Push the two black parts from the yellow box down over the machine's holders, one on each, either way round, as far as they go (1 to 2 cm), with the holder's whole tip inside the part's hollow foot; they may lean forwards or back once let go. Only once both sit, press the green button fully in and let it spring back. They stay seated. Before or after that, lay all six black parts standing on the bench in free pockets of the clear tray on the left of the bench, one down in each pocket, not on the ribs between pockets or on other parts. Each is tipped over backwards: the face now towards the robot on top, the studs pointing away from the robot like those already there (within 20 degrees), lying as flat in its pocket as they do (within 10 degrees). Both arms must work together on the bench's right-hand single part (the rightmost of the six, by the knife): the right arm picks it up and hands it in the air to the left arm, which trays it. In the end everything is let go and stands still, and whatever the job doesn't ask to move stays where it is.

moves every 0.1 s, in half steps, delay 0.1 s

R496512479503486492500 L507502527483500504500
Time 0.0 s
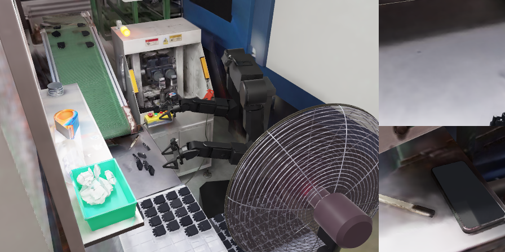C534 R453783701407535490489500599100e571781726 L466781587407534488487499599099e587782593

R493520457508472485500 L514504556469500510500
R486536432513454473487 L525516614456506513491
R476540413516442468487 L536526641442506515491
R470542410518440470486 L536534657442508513488
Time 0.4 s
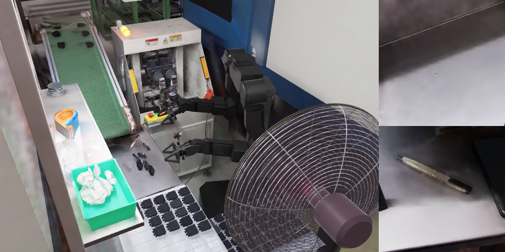C534 R453790691419551471465498594090e564780731 L468778596404517477483530594092e590782598

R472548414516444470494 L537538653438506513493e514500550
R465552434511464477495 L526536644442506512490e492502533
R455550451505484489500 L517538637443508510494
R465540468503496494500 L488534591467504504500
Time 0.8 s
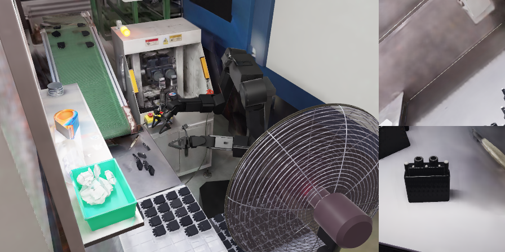C534 R448798676442566453437499577079e545776735 L474781622404492475476567570078e591782607

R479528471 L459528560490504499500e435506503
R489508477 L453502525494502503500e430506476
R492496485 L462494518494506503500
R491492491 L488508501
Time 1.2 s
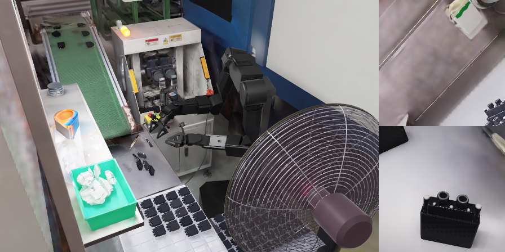C534 R445804673444569453436500577079e540775733 L468783632404487477475573564077e582783610

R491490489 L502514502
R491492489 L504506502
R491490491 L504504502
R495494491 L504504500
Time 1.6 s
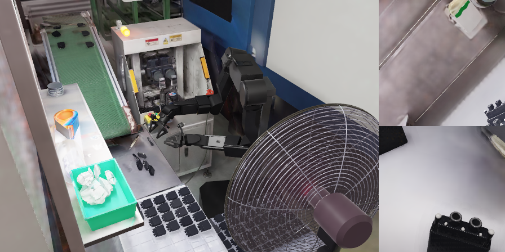C534 R445804673444568453436500577079e540775733 L467784632403488477476574563077e580783610

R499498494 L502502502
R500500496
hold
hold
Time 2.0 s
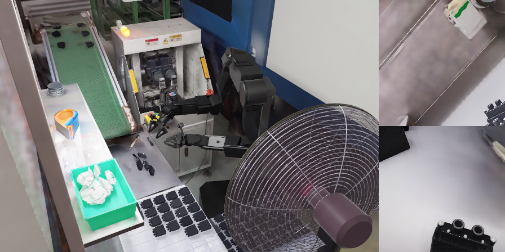C534 R444803672444568453435500576079e540775732 L467784632403488477476574563077e580783609

hold
R515496512500512500500
R532492522500524500500
R561484527496534502500
R580488537496542500500
R550496522496530502500
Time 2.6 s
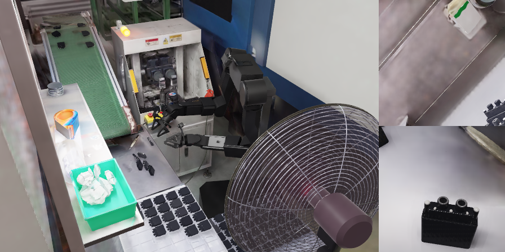C534 R449802677436568466452498588079e548778729 L467784632403488477476574563077e580783609

R510502499496514504500
R488508499
R486514502
R489508505
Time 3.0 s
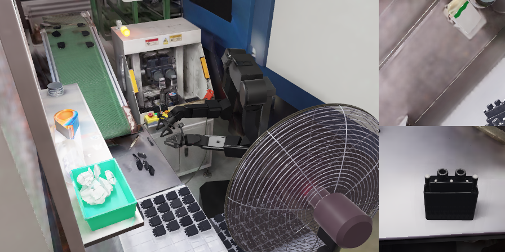C534 R453803677432567471460500592079e556781725 L467784632403488477476574563077e580783609

R496502504
R500500504
R500500504
R500500504
R500500504
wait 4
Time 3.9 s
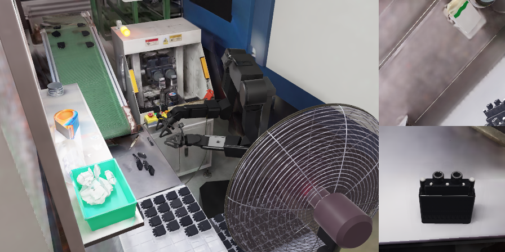C534 R452804678432567471461500592079e554781725 L467784632403488477476574563077e580783609

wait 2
R475518493
R449534486
R436548479
R440554475
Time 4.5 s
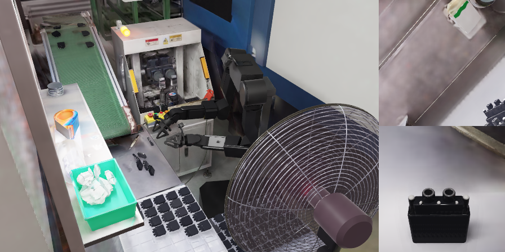C534 R445807677431566472462500593079e550780723 L467784632403488477476574563077e580783609

R462548480
R480540484503498494500
R493520489502498498478
R497510492502498498478
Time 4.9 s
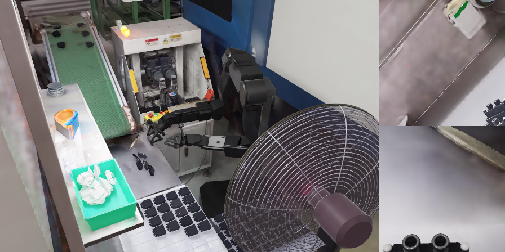C534 R438814675431567472463500593073e542779720 L467784632403488477476574563077e580783609

R501500492500498500470
R501498492500498500483
R501498492500498500490
R501498492500498500490
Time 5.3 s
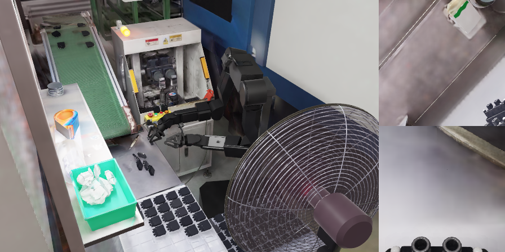C534 R437814675432568473463500593048e541779720 L467784632403488477476574563077e580783609

R512478497500498500490
R523458507
R547428511
R570418518
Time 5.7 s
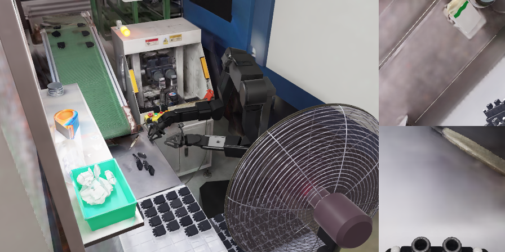C534 R439809674432568472462499592048e543779720 L467784632403488477476574563077e580783609

R566422487483500494490
R541422458469500486490
R511430419456500477490
R496434381445498472490
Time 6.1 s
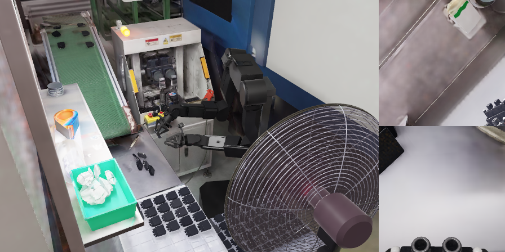C534 R451797668441571462461516591048e548780717 L467784632403488477476574563077e580783609

R480436373443500469490e443488421
R483452383446500466490e443482435
R491474404459496469490
R494478409463496472490
